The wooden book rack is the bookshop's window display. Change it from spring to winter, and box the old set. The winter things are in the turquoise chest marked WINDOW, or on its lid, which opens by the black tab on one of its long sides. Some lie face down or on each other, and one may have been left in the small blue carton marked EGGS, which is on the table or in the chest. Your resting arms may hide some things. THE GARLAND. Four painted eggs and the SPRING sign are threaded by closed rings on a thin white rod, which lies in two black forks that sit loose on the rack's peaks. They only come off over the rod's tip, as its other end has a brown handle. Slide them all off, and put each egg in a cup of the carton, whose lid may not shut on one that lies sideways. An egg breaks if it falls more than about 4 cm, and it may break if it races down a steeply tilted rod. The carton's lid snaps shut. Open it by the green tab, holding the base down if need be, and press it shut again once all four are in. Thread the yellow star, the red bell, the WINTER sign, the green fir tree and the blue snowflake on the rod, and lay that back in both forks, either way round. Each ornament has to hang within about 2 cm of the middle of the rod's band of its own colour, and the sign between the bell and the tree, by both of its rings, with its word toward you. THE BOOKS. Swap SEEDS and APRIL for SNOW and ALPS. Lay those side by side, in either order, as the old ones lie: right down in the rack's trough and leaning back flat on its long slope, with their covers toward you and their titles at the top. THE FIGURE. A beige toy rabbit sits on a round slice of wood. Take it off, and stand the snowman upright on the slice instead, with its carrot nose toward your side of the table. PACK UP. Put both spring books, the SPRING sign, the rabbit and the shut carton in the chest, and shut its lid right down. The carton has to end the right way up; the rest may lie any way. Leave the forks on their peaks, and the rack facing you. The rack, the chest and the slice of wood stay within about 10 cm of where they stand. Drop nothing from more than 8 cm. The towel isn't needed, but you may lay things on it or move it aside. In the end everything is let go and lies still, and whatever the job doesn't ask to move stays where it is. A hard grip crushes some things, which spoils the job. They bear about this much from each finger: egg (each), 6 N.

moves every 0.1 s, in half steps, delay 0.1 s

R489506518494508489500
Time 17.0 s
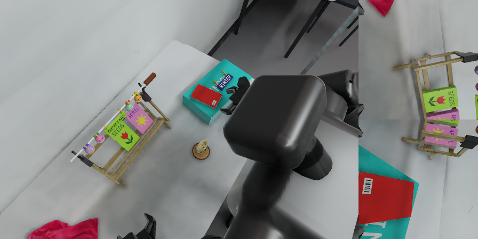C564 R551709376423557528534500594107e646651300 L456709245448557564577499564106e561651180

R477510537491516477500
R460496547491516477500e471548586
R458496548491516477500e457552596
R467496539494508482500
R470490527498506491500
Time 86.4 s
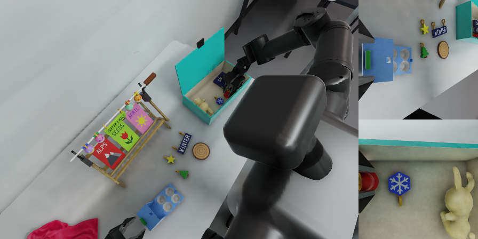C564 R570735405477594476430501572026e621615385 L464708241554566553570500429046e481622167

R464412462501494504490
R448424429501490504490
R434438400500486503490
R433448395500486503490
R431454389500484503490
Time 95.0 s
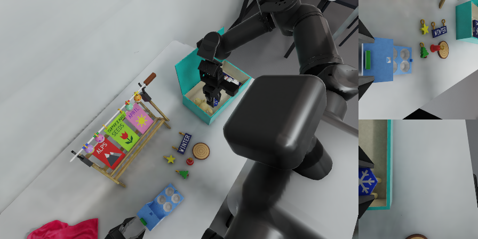C564 R544712373521596482433501426037e589606393 L464708241554566553570500429046e481622167

R440472385500492503490
R454494377500492500490e431498491
R463508373499492498490e422508485
R479526374499492498490
R483538373499494498490
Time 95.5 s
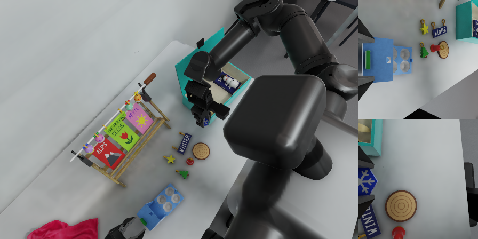C564 R530709344520597484436500423037e574607390 L464708241554566553570500429046e481622167

R492548372499494498490
R493550373497494500490
R495552372496494498490
R493552373499494498490
R492554374
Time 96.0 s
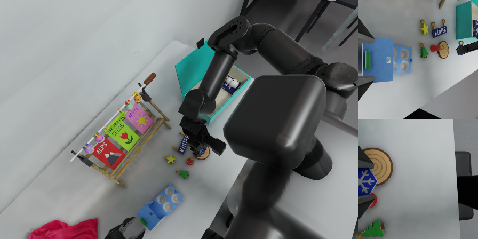C564 R526721313521597484439500421037e554620380 L464708241554566553570500429046e481622167

R493554373499494498490
R495554392
R495556409
R498564447
R502570476e513560463
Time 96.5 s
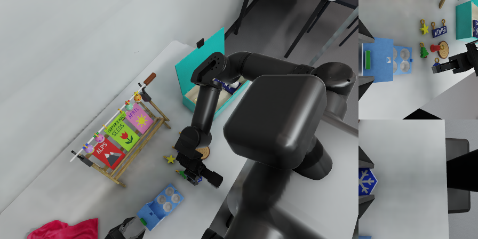C564 R523736286521597485441500419037e541635362 L464708241554566553570500429046e481622167

R506558498e526552481
R509540496
R503518498
R502504499
R502500499
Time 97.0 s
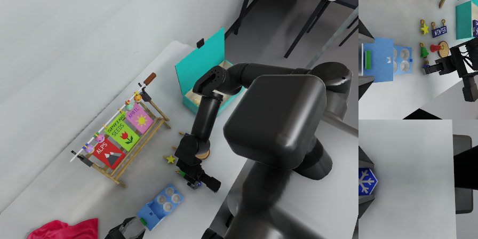C564 R524746285522596485441501419037e543644356 L464708241554566553570500429046e481622167

hold
R500500500500498500514
R500498500500498500513
R498476504500500500510
R496454505e518496524
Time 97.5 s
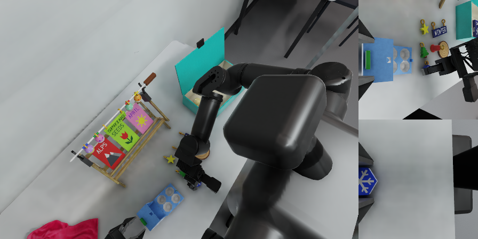C564 R524745285522596485441500419048e543643357 L464708241554566553570500429046e481622167

R481428514502500506500e519484536
R473414520503502508500
R448414544509500516511
R427422563515498524511
R415444577520498527515
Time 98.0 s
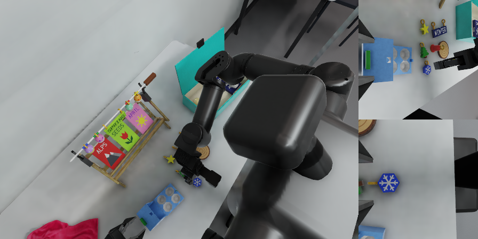C564 R517727291514598490441500419056e545637365 L464708241554566553570500429046e481622167

R410462584521500532510
R409478589523500531512
R411488588523500531508
R406496589523500531512
R410500591523500531508
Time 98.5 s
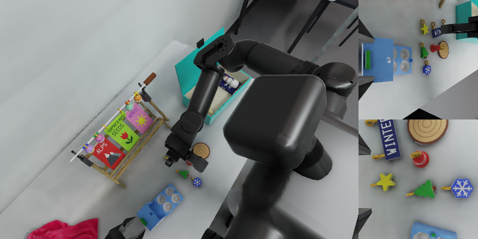C564 R493720312486599509442499418075e544626370 L464708241554566553570500429046e481622167

R410502591523500531512
R412502587524502529508
R411502588524502529512
R411502585521500529508e496512491
R416502584521500529516e497518490
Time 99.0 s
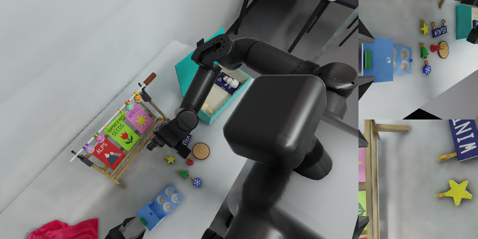C564 R469720335459587528442499418091e542624369 L464708241554566553570500429046e481622167

R424506579520500527513
R437508563517500520508
R450506554513502515500
R463502534509500513500
R478504524506500508500
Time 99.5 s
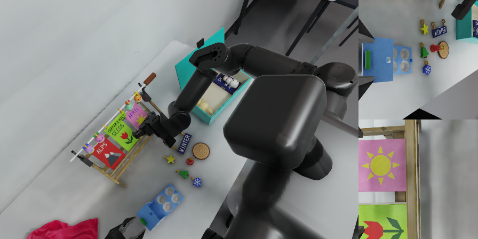C564 R452720352442571540443500418106e540628366 L464708241554566553570500429046e481622167

R492504509
Re507512500
Re507510502
R502504503
R501502504
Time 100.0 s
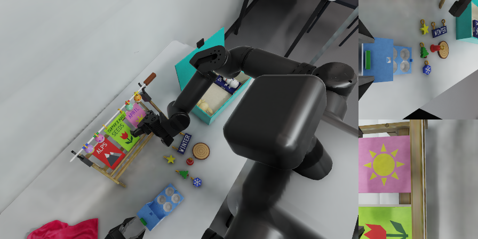C564 R450721354440569541443499418106e541630365 L464708241554566553570500429046e481622167

hold
hold
hold
R499512518
R498524534
R495536544
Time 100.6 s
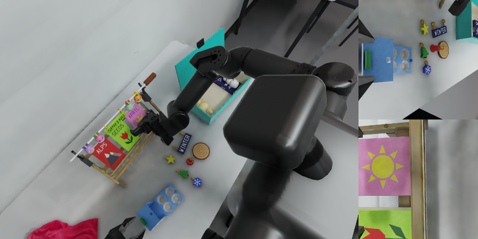C564 R449722356440569541443499418106e541631365 L464708241554566553570500429046e481622167

R492542543
R489536528
R486530515
R491518504500502500477
R497508500500502500477e507518492
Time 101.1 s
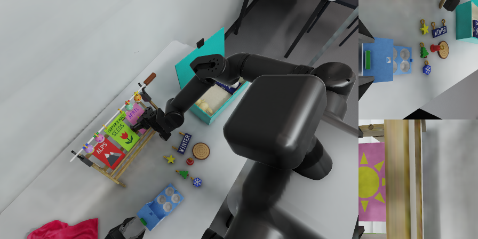C564 R446730364440569542442500418103e540635361 L464708241554566553570500429046e481622167

R499502498500500500483e509514498
R503504500499502498492
R503502500500500500492
R503502500500500500492
hold
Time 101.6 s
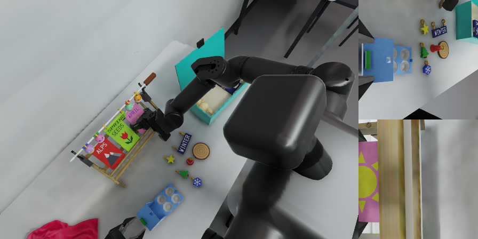C564 R446731364440568542442500419091e541637361 L464708241554566553570500429046e481622167

hold
hold
R513484491
R524466482
R523448463
R516436448
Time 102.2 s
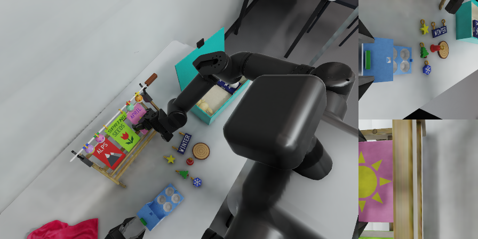C564 R450727361442569543442501419091e543635364 L464708241554566553570500429046e481622167

R535432442498504494490
R556432448497508490490
R580436456497512482490
R600444461495516476490
R605446460494516475490
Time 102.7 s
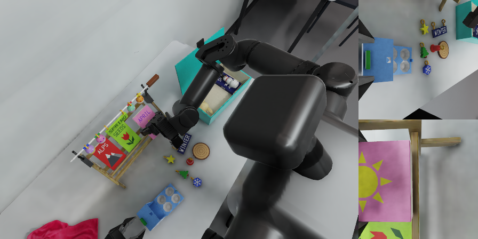C564 R467713349455576546435508424091e547627372 L464708241554566553570500429046e481622167

R601442465495518476490
R600442464495518476490
R603444464495518476490
R604444466495518476490
R607446466495516476490e496458511
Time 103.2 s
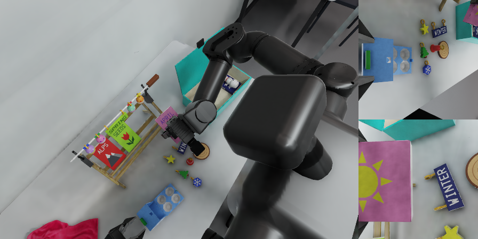C564 R497700341485586549426523436091e552622378 L464708241554566553570500429046e481622167

R609456479492516476490e502450516
R612460497495514476490
R607484531489512481490
R602506554482508486490e596452553
R582528584482506493490e615440552
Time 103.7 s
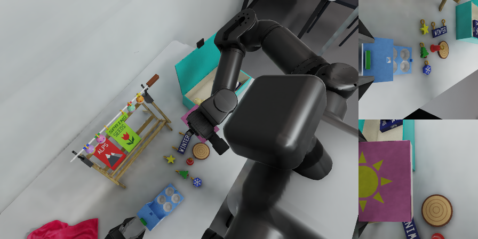C564 R527694340510591540425533443091e562615385 L464708241554566553570500429046e481622167

R558536602486500501490
R545548611485500503490
R534554614484500505490
R531554616485500506490
R529554617486498508490
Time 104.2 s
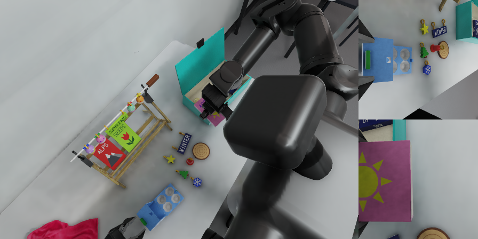C564 R540706364509597524427522435091e592606393 L464708241554566553570500429046e481622167

R531556616485498506490
R531556619486498505490
R531554619486498505490
R531556616485498506490
R526560600488498504490
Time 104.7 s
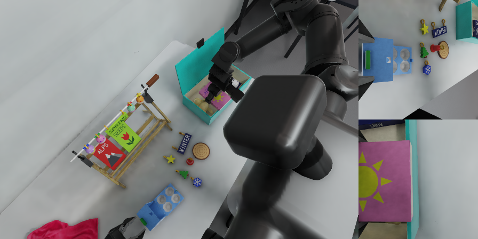C564 R548722392501600507429506430091e602606392 L464708241554566553570500429046e481622167

R522564581491498502490
R514570549
R511574529499500498490
R505574506
R502572503
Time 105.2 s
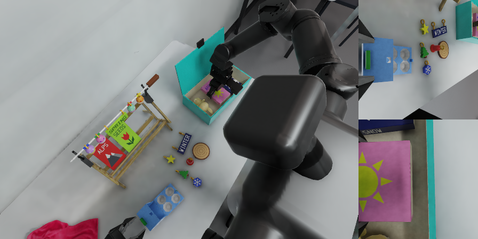C564 R552739406499600500430500429091e591612392 L464708241554566553570500429046e481622167

R502554499
R500538500
R496518501
R494504499
R494500499
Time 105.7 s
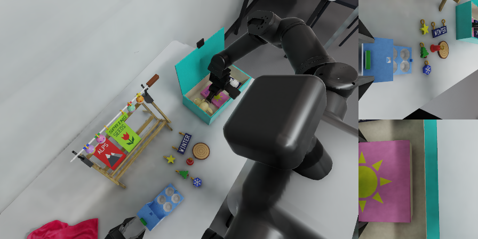C564 R553749406500600500430500429091e585619391 L464708241554566553570500429046e481622167

R494500499
R494500499
R494500499
R494500499
R494500499
R494500499501498502514
R494498499501498502509
R494472499500500500506
R495446504
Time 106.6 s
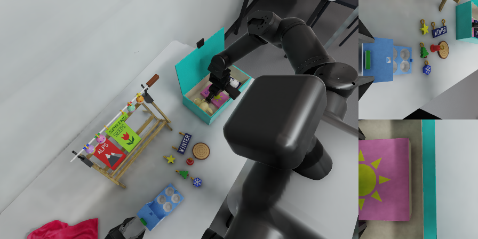C564 R553748406500600500430500428100e587618391 L464708241554566553570500429046e481622167

R474416499497504512500
R460400492492508523500
R439388488489514536486
R421384481485518543486
R416384477482518546481
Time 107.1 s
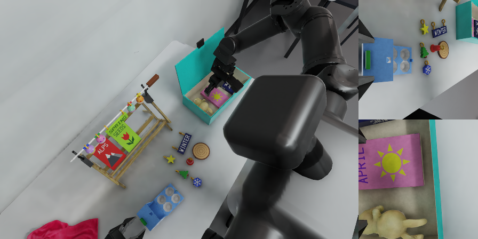C564 R545726403483598493426483435092e601608392 L464708241554566553570500429046e481622167

R419384480483518547488
R417386479483518547485
R416388477481520549490
R408394473480522554485
R406402470479522555490
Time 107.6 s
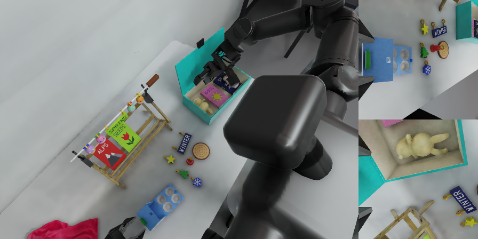C564 R524698396441579484433441455068e618604388 L464708241554566553570500429046e481622167

R407422464477522557487
R404436464475524561492
R406462457473522557495
R406480453474522556500
R418492453478518548491
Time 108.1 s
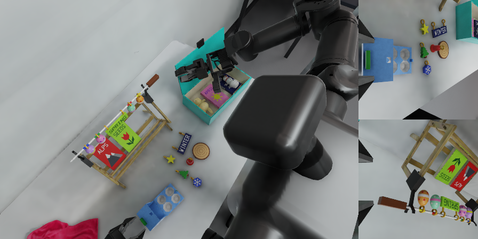C564 R497678389405530490472405485054e616607389 L464708241554566553570500429046e481622167

R433500453480514540491
R450498470486510528494
R465502476491506519500
R482500493497504510500
R495502494
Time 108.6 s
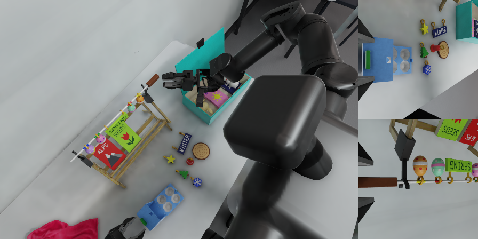C564 R483676382400501499499400500045e599614391 L464708241554566553570500429046e481622167

hold
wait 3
R476498501
R453498500
R439496498
R439498498
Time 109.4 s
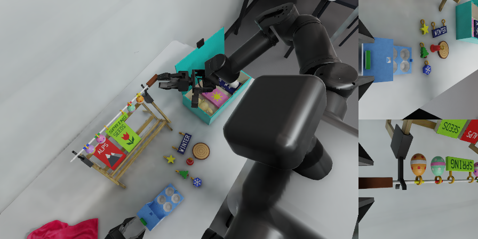C564 R477676382400500500500400500045e594616392 L464708241554566553570500429046e481622167

R453500497
R466500498
R483502500500500500460
R492500499498500501460
R499502498498500501468
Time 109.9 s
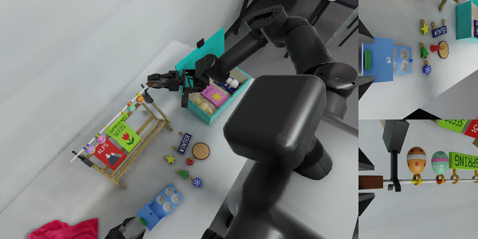C564 R468676382400500500500400500025e587617391 L464708241554566553570500429046e481622167

R499502498500500500482
R499502498500500500482
R500502497500500500482
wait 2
R500484500
R500466500
R503450500
R504442499
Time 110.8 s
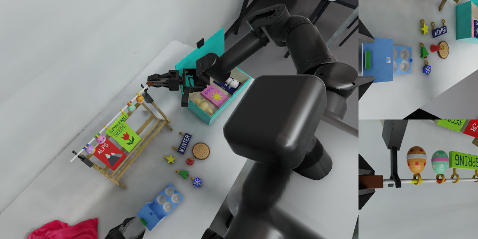C564 R469674382400501500499400500018e589616391 L464708241554566553570500429046e481622167

R534474495500496503490
R563508491500494503490
R580536491500494500490
R582542487500494500490
R582542487498494501490 L505488521498496501500
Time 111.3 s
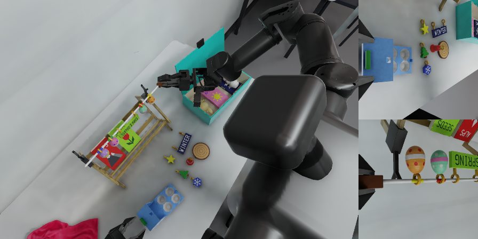C564 R482674379400501495499400500018e599614391 L464708241554566553570500429046e480621167

R582544487498494501490 L510476540497494502500
R582546494500494500490 L518454569492492503494
R583548501500494500490 L525442591491488504494
R576550516500492500490 L532436603490488507500
R572554524500490500490 L531440609492486509500
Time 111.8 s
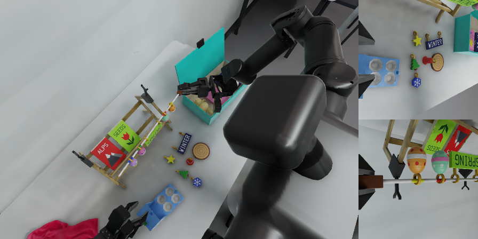C564 R503686377401500488500400500018e607616390 L467700257546571553577498437041e477614168

R557550540501490502490 L529446620494486509490
R543546545500490500490 L529454630496484508490
R524532537502492499490 L529462640500484507494
R516520525 L528472639500486510500
R506506511 L527480617499488508500
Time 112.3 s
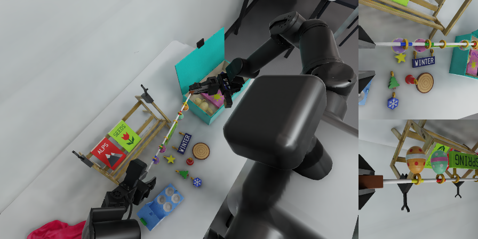C564 R515698386402501480499400500018e605620389 L474693285532580551587497450032e478635177

L525482598501492504500
R497496500 L514488567501494504500
R497494500 L509490546
R497494500 L505494524
R497494500 L500498510
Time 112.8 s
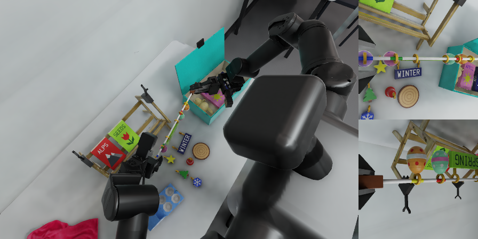C564 R516699387402501480499400500018e604620389 L479691303526582552590500456032e474649196

R498496501
R498496501
hold
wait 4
L500526500
L499552498
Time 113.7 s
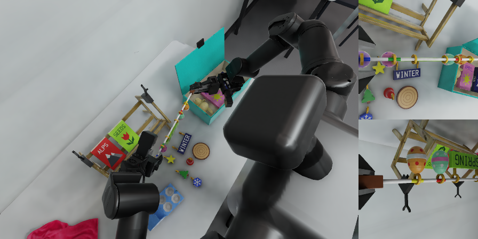C564 R515698387402500480500400500018e604620389 L478691304525581552590501456032e474650196

L502556493
L502544493
L502524496497498500487
L505512496497498500487
L504504499499500498491
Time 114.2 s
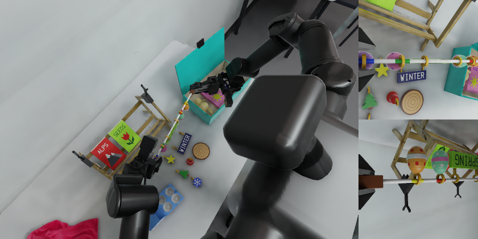C564 R515698387402500480500400500018e604620389 L478701303525582552590500457024e476651195

hold
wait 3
L497498490
L491494482
L483494463
L478498449
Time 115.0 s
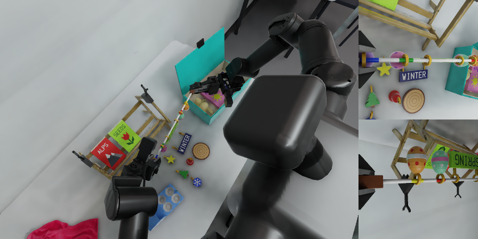C564 R515698387402500480500400500018e604620389 L477700301525582552590500457021e476650193

L471502440
L472502439
L473504440
L476506443
L481504457
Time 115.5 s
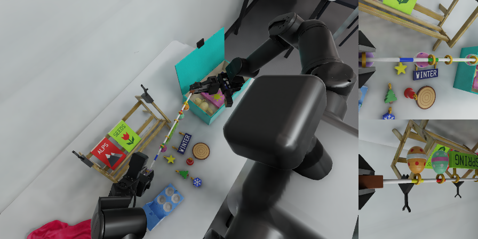C564 R515698387402500480500400500018e604620389 L470700288526581552590500456021e478641180

L485504469
L495506476500482500500
L501508477500466500500
L513514468499450498500
L516518461499434498500
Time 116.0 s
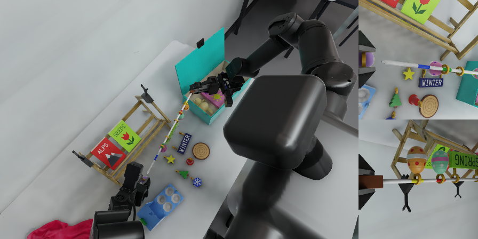C564 R515698387402500480500400500018e604620389 L467701281514582556597501474021e484637174

L528526457499432496500e624576476
L535530459501432494500e654594496
L542538466502428493500
L546542471502428493500
L554550475502428493500
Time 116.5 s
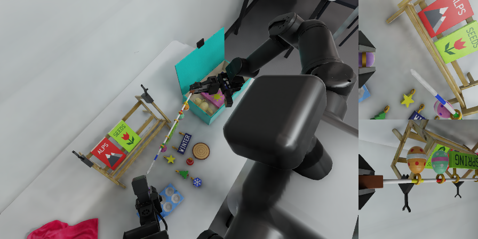C564 R515698387402500480500400500018e604620389 L471708271478582553593501537021e515653172

L555556474504430495500
L553572484504448492500e625496527
L541588485501464492500
L523578491499484496500
L515562497
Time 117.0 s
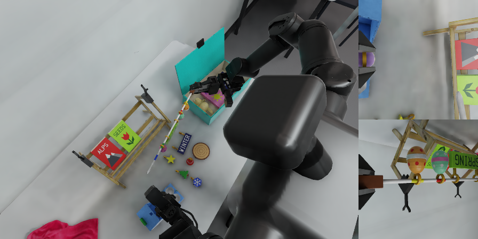C564 R515698387402500480500400500018e604620389 L480725267457581539566498575021e547658180

L503542498
L500530500
L498514501e484502495
Le485500493
L496498501
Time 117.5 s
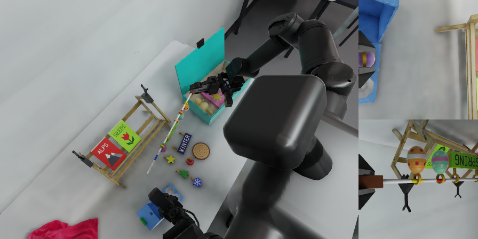C564 R515698387402500480500400500018e604620389 L481733266458582539565498576021e547658180

hold
hold
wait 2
R493500483 L500498500500500500511
R488500467 L500498500500500500511
R488500464 L503474498500500500508
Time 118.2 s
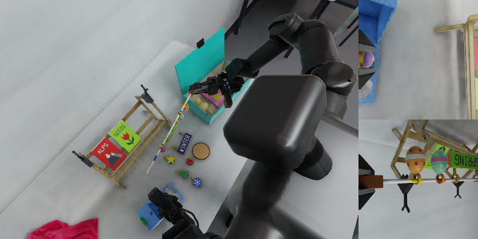C564 R514698385402500480500400499018e604620389 L481733267458582539565498576026e545658179

R493500473 L505452494
R496500488 L502428506500520503500
R499500496 L499414518496540505500
L484406532497556510500
L476406542500564510500
